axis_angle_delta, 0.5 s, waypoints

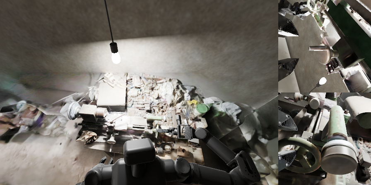R 298 -185 192, 31 76 -57, 17 -63 -76, 45. L 120 227 158, 72 -53 45, 13 74 66, 51. Camera -47 -5 1161, 62 -3 -78, -6 -100 -1

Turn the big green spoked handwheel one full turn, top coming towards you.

right position: -0.1 0.0 -0.1; rotation: -0.57 0.37 0.73 0.3; gripper: 1.5
left position: 0.0 0.0 0.1; rotation: 0.01 -0.15 0.99 0.1; gripper: 5.0
